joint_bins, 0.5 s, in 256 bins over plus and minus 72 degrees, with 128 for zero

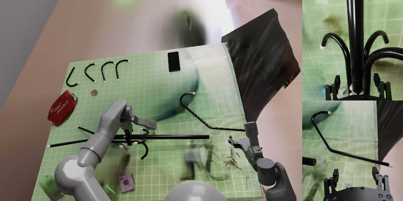R joints -8 17 1 -127 25 62 -6, 465 -210 132, 81 14 -56, 17 -99 -1, 70. L joints -100 34 123 -61 -23 18 -72, 520 321 101, 0 9 -100, -100 2 0, 70. Camera -4 1 1206, 55 16 -82, 1 -98 -18

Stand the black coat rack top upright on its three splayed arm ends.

128 128 128 128 128 128 128 255 126 127 133 128 123 127 130 255
